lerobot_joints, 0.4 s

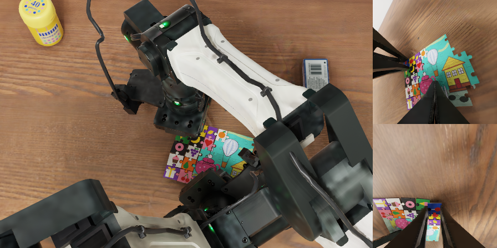R joints 40 144 122 -68 0 -36, 364 63 16, -2 -1 -100, 97 -23 -2, 18. L joints -58 109 41 6 -41 -3, 281 12 15, 75 5 -66, -45 -70 -55, 0. Camera 5 1 850, 39 7 -92, 6 -100 -5
{"right_j1.pos": 40.4, "right_j2.pos": 144.4, "right_j3.pos": 121.5, "right_j4.pos": -68.3, "right_j5.pos": -0.1, "right_j6.pos": -36.1, "right_grip.pos": 20, "left_j1.pos": -57.7, "left_j2.pos": 108.7, "left_j3.pos": 41.3, "left_j4.pos": 5.6, "left_j5.pos": -41.1, "left_j6.pos": -3.1, "left_grip.pos": 0}

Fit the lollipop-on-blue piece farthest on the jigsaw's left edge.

{"right_j1.pos": 40.4, "right_j2.pos": 144.5, "right_j3.pos": 122.2, "right_j4.pos": -68.3, "right_j5.pos": -0.1, "right_j6.pos": -36.1, "right_grip.pos": 14, "left_j1.pos": -57.4, "left_j2.pos": 110.2, "left_j3.pos": 40.0, "left_j4.pos": 4.6, "left_j5.pos": -36.0, "left_j6.pos": -3.0, "left_grip.pos": 0}
